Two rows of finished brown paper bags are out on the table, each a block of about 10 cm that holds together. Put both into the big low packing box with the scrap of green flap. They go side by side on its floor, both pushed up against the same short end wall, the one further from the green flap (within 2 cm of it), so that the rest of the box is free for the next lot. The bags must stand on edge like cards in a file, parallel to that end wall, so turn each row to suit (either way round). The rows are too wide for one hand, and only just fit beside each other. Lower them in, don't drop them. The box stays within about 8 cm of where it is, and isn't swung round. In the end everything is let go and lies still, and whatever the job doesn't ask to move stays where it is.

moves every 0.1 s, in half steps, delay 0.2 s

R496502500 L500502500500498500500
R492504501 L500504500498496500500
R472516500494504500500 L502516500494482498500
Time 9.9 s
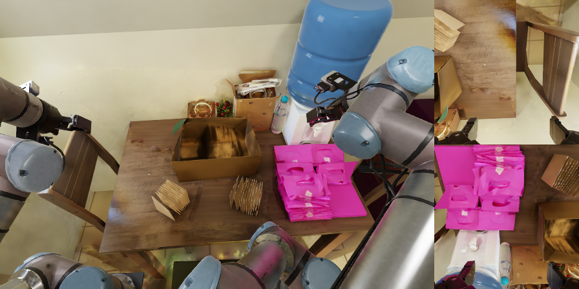C550 R579621369498587549400499498088 L393622366497588548400498497088

R452528501490508503500 L502530500490470497500
R418550502484514503490 L506550498481448493490
R390568501478518505490 L510566495477430490490
R364582501472520508483 L513580489473414484483
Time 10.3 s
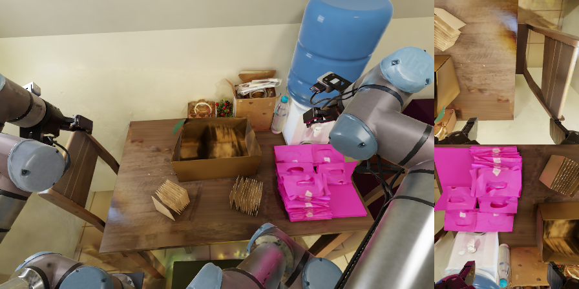C550 R575623369498588547400498500088 L393624366494589545401499489088

R348592500470522508483 L515588483471404480483
R338596499469524510484 L520594475470400476482
R331600497469524510486 L524596468472396472486
R327602498469526510485 L531598460476396470483
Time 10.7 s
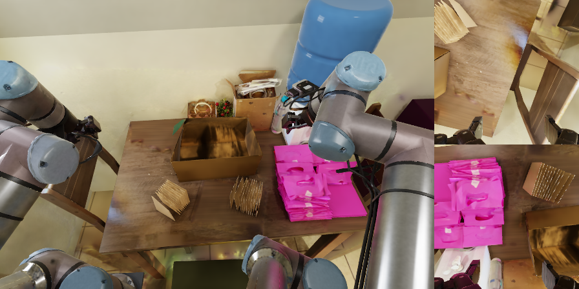C550 R558633370499593536401495509072 L395634364487594530411502455073

R327602496469526512486 L535602456478394465486
R325604496469524512485 L543602449481394463483
R325604494469524514486 L548604445485394463486
R325604494469524514485 L558604442491396460483
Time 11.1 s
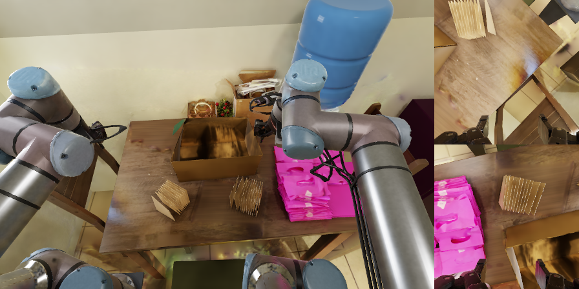C550 R535647369496597522403491522057 L399647359491599514444507417058

R325602494469524516486 L564602438495396460486
R323600494471524518485 L574602437501396460483
R323600494471524518486 L582602436503396460486
R323602494471522520485 L590602436509398459483
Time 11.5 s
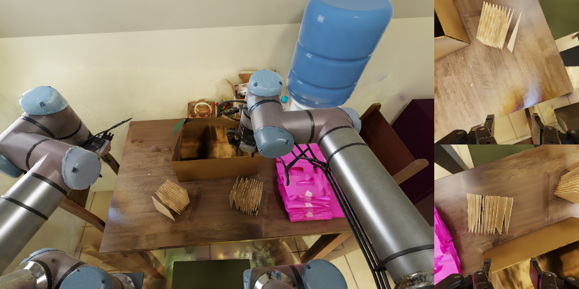C550 R517658369492599511406489531044 L406658352501599510480510402045

R321602494471522520486 L598602437513398461486
R321602492473522520485 L606602439518398463483
R321602492473522522486 L612604442522398464486
R325600492475522522485 L613598448524404468484
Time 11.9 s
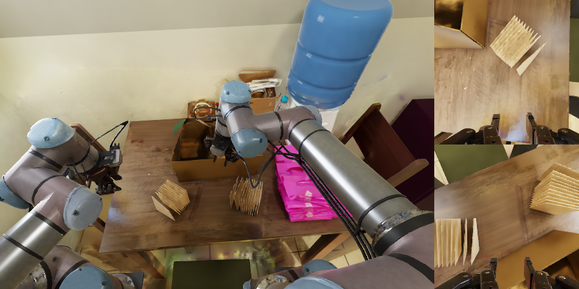C550 R493672368483599499411485543029 L418672344512597519530515406030

R367574493481516517487 L594580462520424475487
R371572493483516517492 L594578466523426478491
R410550496487510511494 L578562475519440481494
R416546496489510511500 L575556479519444485494
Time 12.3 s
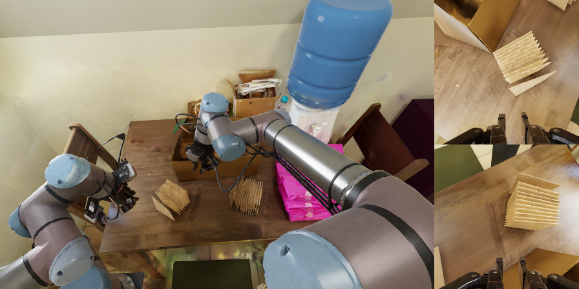C550 R477681367476597493415483550016 L428681339513595530557517420018

R420544497489510511500 L573552483519448487500
R434536498493508509496 L557540488515460489500
R448528500494506506500 L544530493514470493500
R466516500496504504500 L528518496510482495500
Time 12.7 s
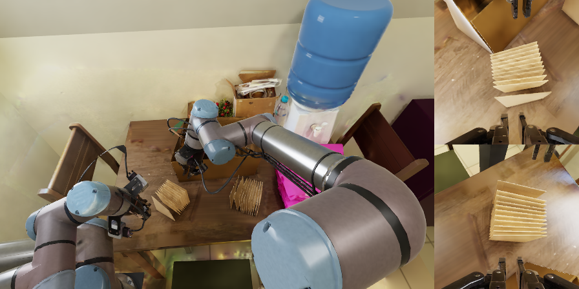C550 R467687366471595489418482555016 L437687336510591539575519437014

R480508501 L516510499506490498500
R488504501 L508506499502494498500
R494502502 L504502500
R496500502
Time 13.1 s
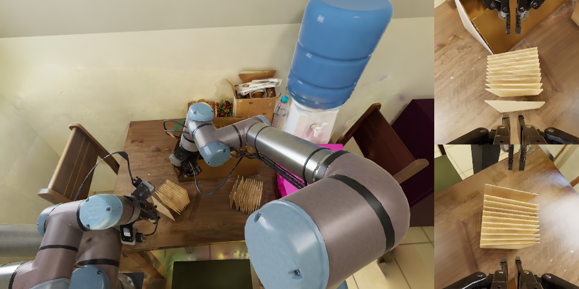C550 R463689366470595488420482556011 L440689336509590543580519443012

hold
hold
hold
hold
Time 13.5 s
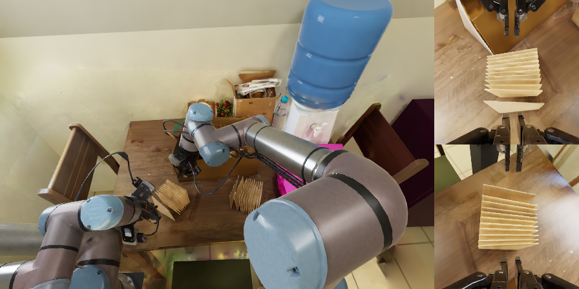C550 R462689367469594488420481557011 L440690336509590543581519444012

hold
R500504500 L498504500
R500506500 L498508502
R498524502 L496524504
R498540504 L494540506500502500500
R496560502 L497558508
R496574498 L499572510
R491572491 L505568516
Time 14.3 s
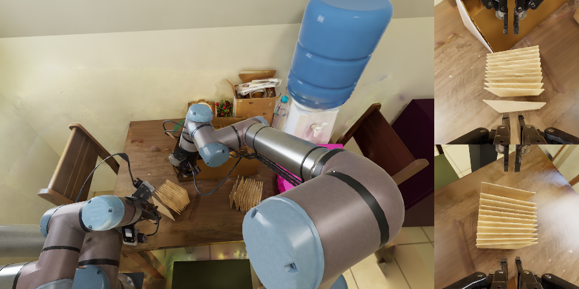C550 R462692367469594488420481556011 L440693336509590543580519444012

R489564481 L509562521
R484546473 L516542525
R482530469 L518526529
R484518473 L516514525
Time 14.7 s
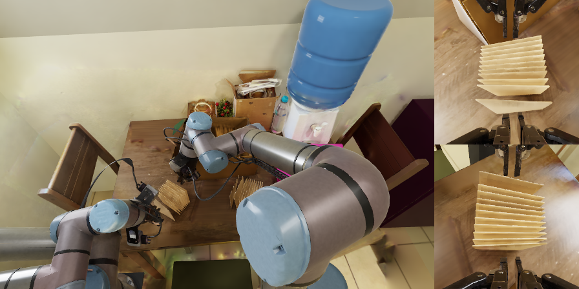C550 R461700366469594488420481556011 L441701338509590543580519443012

R489510479 L511506519
R493506484 L507502514
R497504488 L505500508
R499504490 L502500504
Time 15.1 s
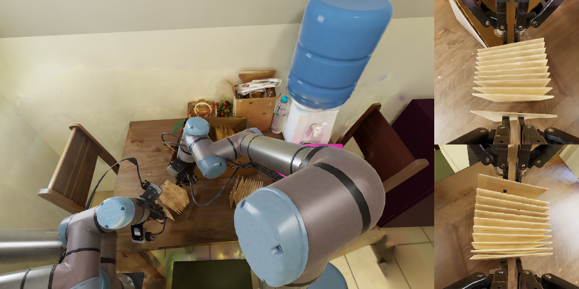C550 R459702364469594488420481556011 L443703341509590543580519443012

R499504490 L502498504
R499504490 L502498502
R499504490 L502498502
R499502490 L502498502
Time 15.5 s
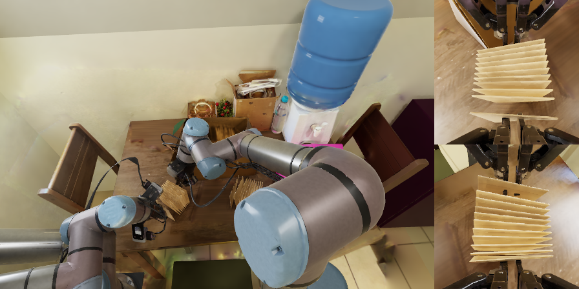C550 R459702364469595489420481557011 L443703341509590542580519443012

R499502490 L502498502
R499502490 L502498502
R499502490 L502498502
R499502490 L502498502
R499502490 L502496502
R499502490 L502496502
R499498492 L502492502
R499494492 L502488502
R499466492 L502460502
R499440492 L502434502
R498394494 L502388502
R498358494 L502352502
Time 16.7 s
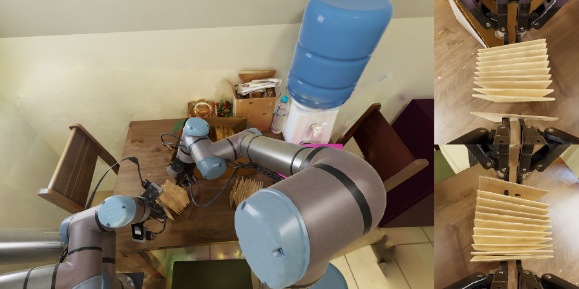C550 R459700364470595488420481557011 L442701341509590542580519443012

R502326498500502502500 L504320506502502500500
R504306500 L507298510
R523312516498510502500 L520304531502510500500
R540324533498516502500 L532316552500516500500
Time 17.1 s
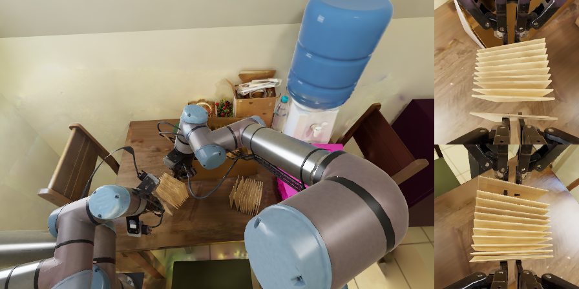C550 R459683364470595489420481557011 L443684341508590542580519443012

R572362563496528502500 L554356591500528500500
R598398588496538502500 L572392621498538500500
R620434610496546502500 L593430652498548500500
R633462625496552504500 L604458673498554502500
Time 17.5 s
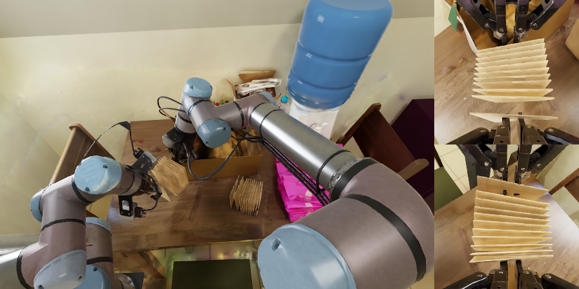C550 R465663370468594490425481563011 L447664348511591541575519437012

R641480635496556504500 L611476687498556502500
R644488639496558504500 L615486695498558502500
R644494639496558506500 L618492698498558504500
R644496639496558506500 L620496700498560504500
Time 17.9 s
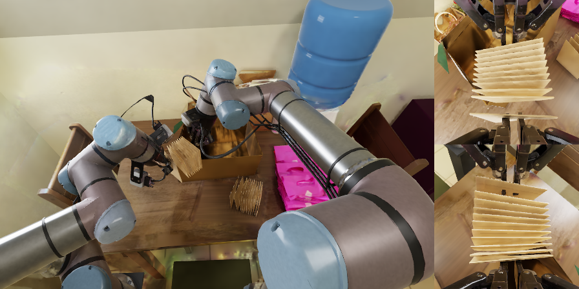C550 R481659385466594497441481578011 L459659368518592536559519422012

R642498639498558506500 L624498700498560504500
R640498639498558506500 L626498700498560504500
R635500635498558506500 L626498696498558504500
R631500631498556506500 L625496692500556504500
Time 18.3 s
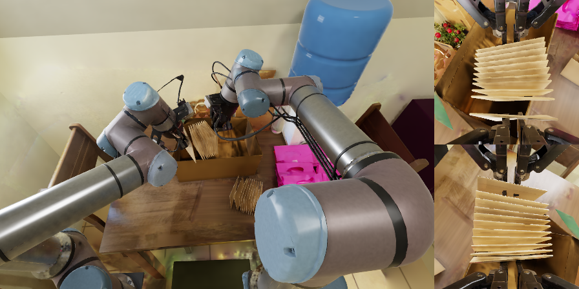C550 R501658405464593506465481592011 L475659395524593528535519408012

R612500613498550506500 L612498667500550504500
R595500598498542506500 L598498644500544502500
R567498570498530504500 L575498605500532502500
R543498547500520504500 L553496571500522500500
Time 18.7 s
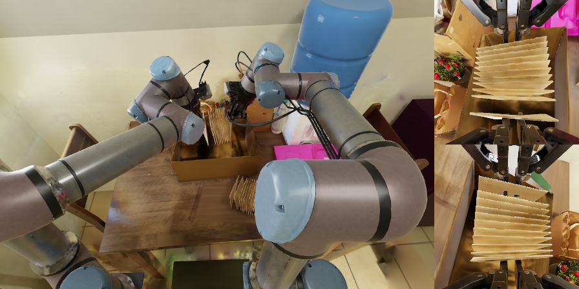C550 R516659419465593513486481597011 L488659415528593522514519403012

R524498528500512502500 L535496542500514500500
R511500515500506502500 L522496523500508500500
R502500506 L515496511
L510494505
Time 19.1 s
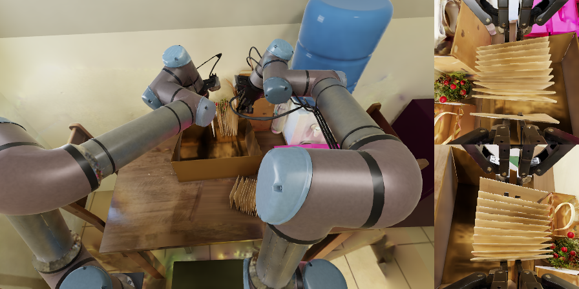C550 R520658424465593515492481598011 L492659422529594520508519402012

L508494501
R496500498 L508494499
R496500498 L508494499
R496500498 L508494499
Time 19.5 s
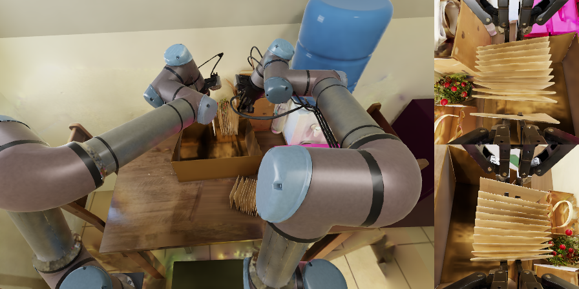C550 R521659424465592516493481598011 L493660423528594520507519402012

R496500498 L508494499
R496500498 L508494499
R496500498 L508494499
R496500498 L508494499
R494500498 L508494499
R494500498 L508494499
R494502500 L508498501
R494506502 L506500502
R493522509 L507518508
R493538515 L505534514502498498500
R493568515500498502500 L505564514
R491596513 L505592512
R493618509 L505614508
R492634505 L504630504
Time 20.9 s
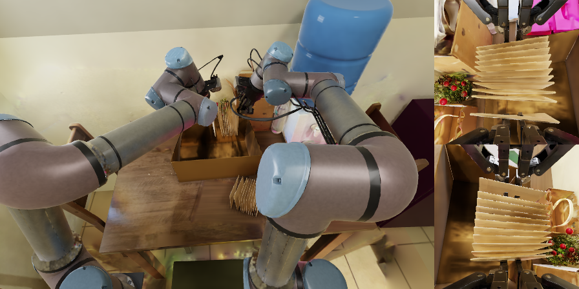C550 R521666426465592516493481598011 L492666424529594521508519402012

R492644501 L504638502
R494648496 L506644500
R494644496 L506640498
R494638494 L506634498
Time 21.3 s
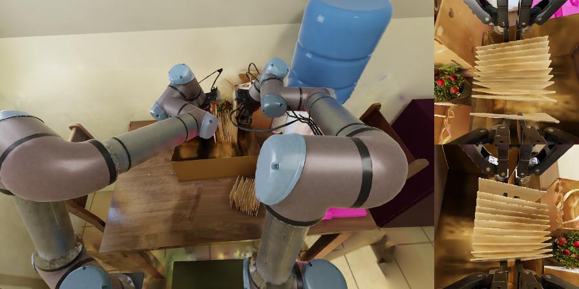C550 R521680427465592516493481598011 L492681425529594521508519402012

R494616494 L506612498
R494594494 L506590498
R494566494 L506562496
R494542494 L504538496
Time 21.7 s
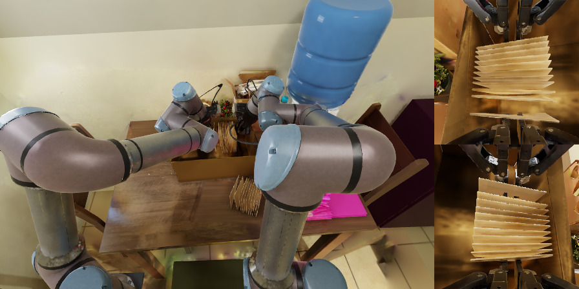C550 R521695427465592516493480598011 L492696425529594521508519402012

R502526496 L498520496
R508514497 L492510497
R512500497 L490504497
R514490499 L490502499
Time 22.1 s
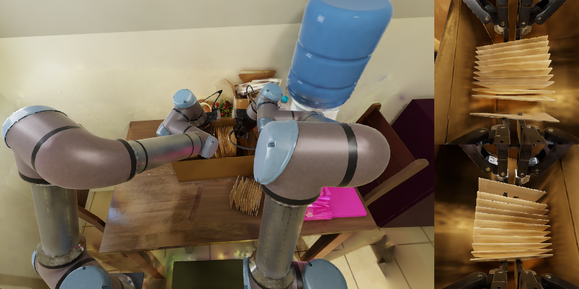C550 R520700427465592516492480598011 L492701425529594521508519402012

R512460497 L492500499
R510432497 L496498500
R516398501 L508496499
R524374500 L520494501
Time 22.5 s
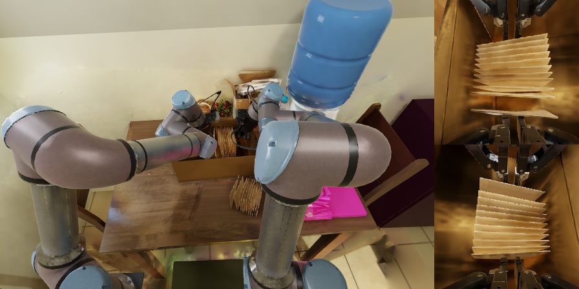C550 R522696427464592515492481598011 L491702424529594521508519402012

R538374501 L540494503
R552380502 L560494504
R556408502 L577498507
R558434502 L587498506
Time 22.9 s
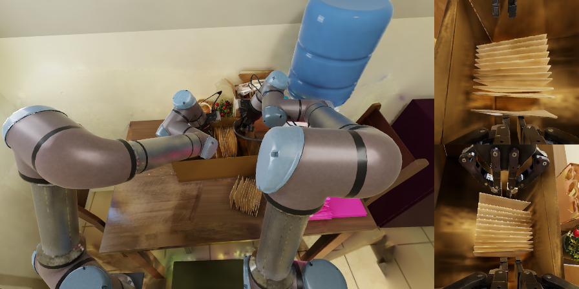C550 R525684427464592515492481598011 L494701425529593521508519402012

R546460503 L585498506
R534478502 L577498507
R522488501 L559498506
R514494499 L542496503
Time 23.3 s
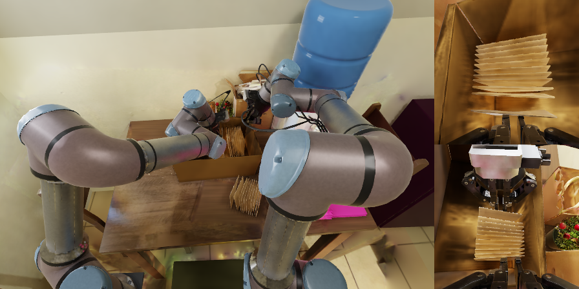C550 R531676428464592515492481598011 L503701425529593521508519402012

R508496499 L526496502
R504496500 L516496501
R502496500 L510498501
L506498502
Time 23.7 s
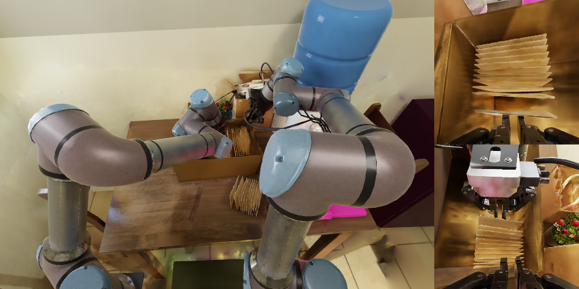C550 R533676428464592515492481598011 L508701426529593521508519402012

L504498502
hold
hold
hold
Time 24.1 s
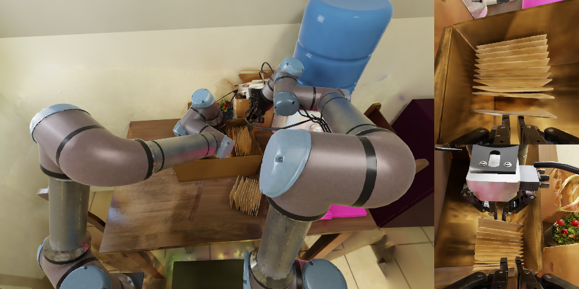C550 R533675428464592515492481598011 L509701426529593521508519402012

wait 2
R500504500 L496496498
R500506500 L494490498
R500510500 L486464497
R500512500 L476438498
R502512496 L468404494
R501512492 L463376492
R506510468496504500500 L468372474496506498500
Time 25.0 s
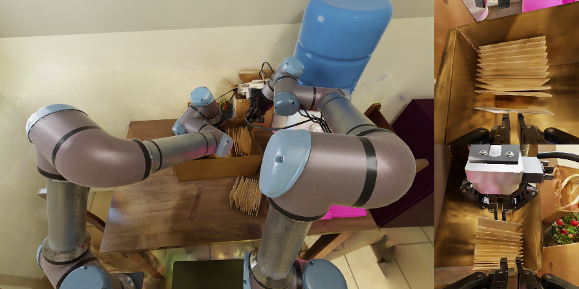C550 R533676428464592516492480598011 L506695425529594521508519402012

R510506445492508499500 L475376458494508498500
R517504399488516499500 L485406423488516501500
R523504360482522499500 L495432396484522501500
R528504322478528499500 L501458366478528501500
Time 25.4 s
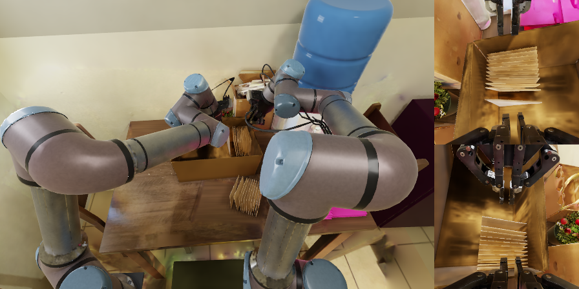C550 R534676424465592515494482598011 L503682422529594518506517402012

R532504295474532500500 L505480343474532504500
R535504279472534502500 L508490329472534504500
R534506269470536502500 L510496321472536506500
R534512267470536504500 L512504317472536506500
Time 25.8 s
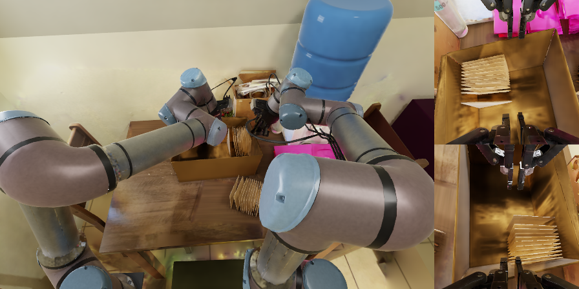C550 R537676402466594510506491599011 L504677406530595506494508401012

R532518265470538506500 L513510315472538508500
R531536273472536506500 L514528319472536508500
R527552282472536506500 L514544325474536508500
R521564312476532506500 L512556347476532508500
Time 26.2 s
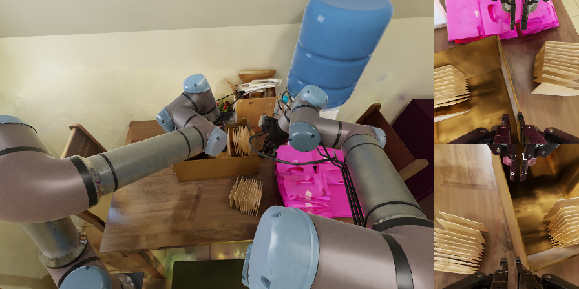C550 R542677371466594504523505597011 L506679382526596489477495403012

R517572340480526505500 L509564369480526507500
R512560385484520505500 L506554405486520505500
R507548421490512505500 L504542434490512505500
R503532454494508502500 L501526460494508502500
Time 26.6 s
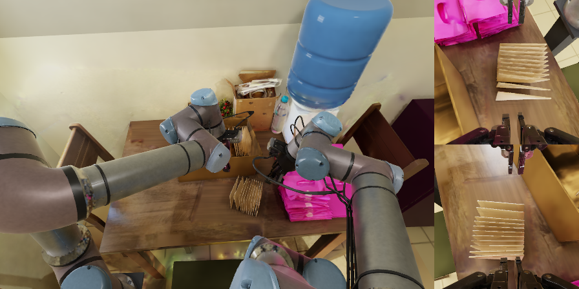C550 R545685351464593500534513593011 L507685366521595478466486407012

R502520474 L501514478
R501512486 L501508488
R499508492 L500504494
R500506494 L500502496
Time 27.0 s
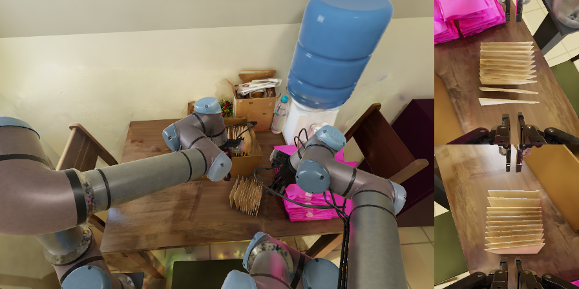C550 R545687347463593499536515592011 L507688362520595476464484408012

R500504496
R500504498
hold
hold
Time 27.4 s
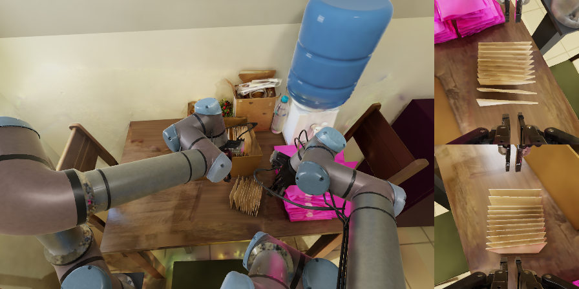C550 R545688347463593499536515592011 L507688362520595476464484408012

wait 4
R500502500 L500504502
R500506500 L500508500
R502524502500496500500 L500526500500496500500
R502542504 L500544500
R500562504 L502566498
R498578506500496500500 L504582498
R488576507 L514578493
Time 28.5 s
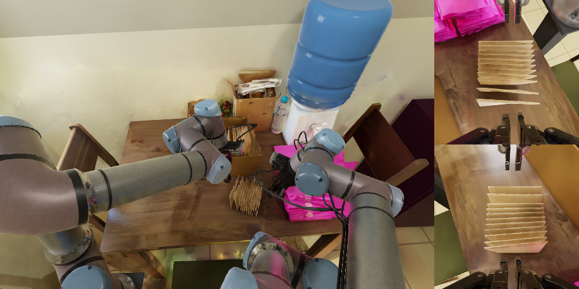C550 R545692347463593499535515592011 L507692362521595476465484408012

R480568507 L521570491
R473548510 L527550488
R467530510 L531534488
R471516510 L527520488
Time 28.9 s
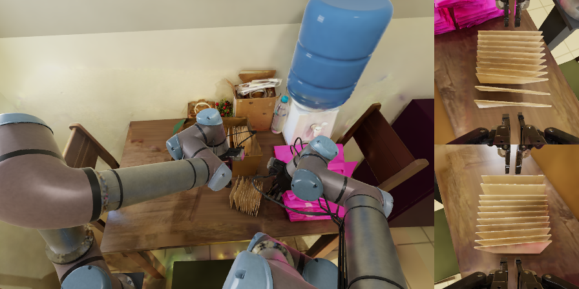C550 R544701348463593498534515593011 L510700361521595476465484408012

R476506508 L521510491
R484502505 L514506493
R490500503 L510502495
R492500501 L508500497
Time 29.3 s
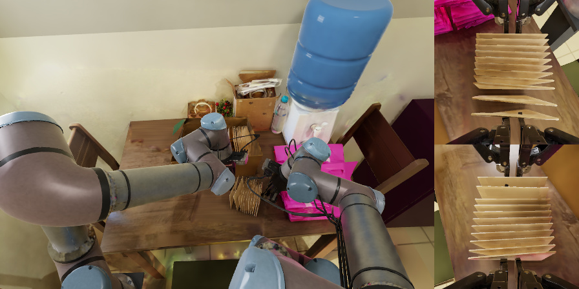C550 R541702349463593498534515593011 L512702360520595476465484408012

R494498500 L508500497
R494498500 L508500497
R494498500 L508500497
R496498500 L508500497
R496498500 L508500497
R496498500 L508500497
R496498500 L508500497
R496498500 L508500497
R496498500 L508500497
R496498500 L508498497
R496494500 L506494498
R496490500 L506490498
R496464500 L506464498
R498438502 L506436500
R498392502 L506390500
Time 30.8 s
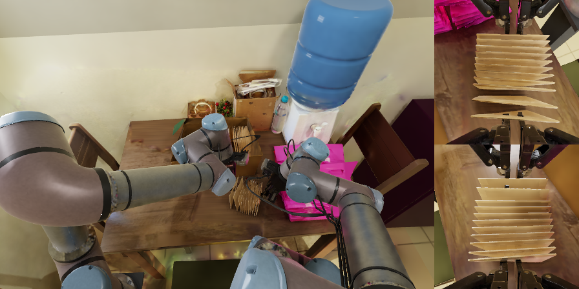C550 R541702349464593498534516593011 L512702360520595476466484407012

R498354502 L506354500
R496322506500498502500 L504322502500498498500
R493302511 L502302506
R484308535500492502500 L492308525500490498500
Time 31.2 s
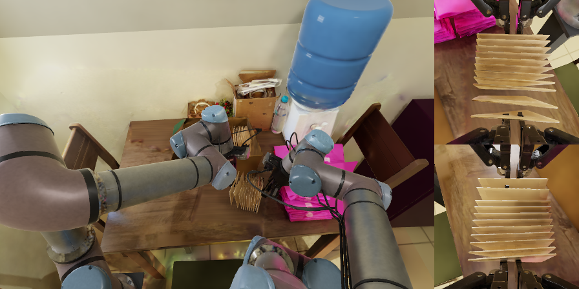C550 R541686349463593498534516593011 L512686360520595476466484407012

R476320560500486502500 L481320543500486498500
R461358603500476502500 L463358577500476496500
R447394640500468502500 L449394606500466496500
R436432675500460502500 L437432633500460496500
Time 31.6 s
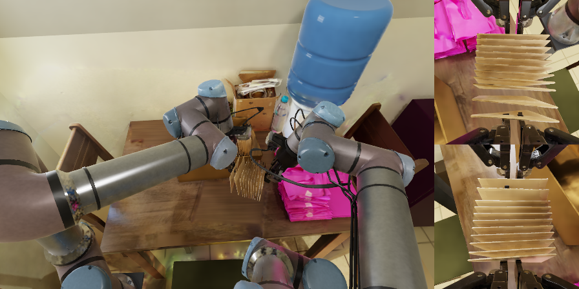C550 R540666354464593496530516594011 L510667364521595477470484406012

R427462697500454502500 L428458649500454496500
R422482708500452502500 L427478657500452496500
R420492712502452502500 L427490659500452496500
R429498687502458500500 L436494643500458496500
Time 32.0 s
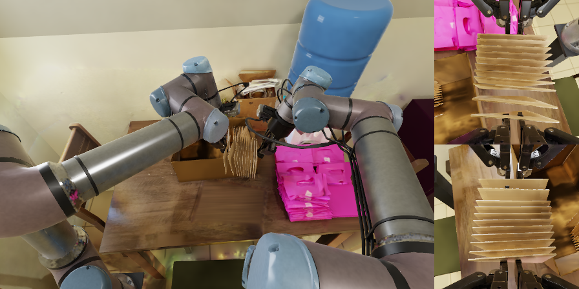C550 R533658375464593490514516598011 L502659380526595481486484402012

R437500663502462500500 L446498624500462496500
R452502618500472500500 L462498591500472496500
R465502581500480500500 L476498562500482496500
R477500548500488502500 L488498537500490496500
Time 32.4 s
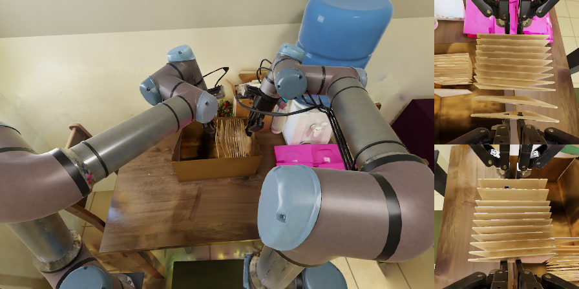C550 R525658397467593484497516599011 L494659396530594486503484401012

R486500525500494502500 L498496522500494498500
R491498513 L501498512
R494498504 L504498506
R494498502 L504498504
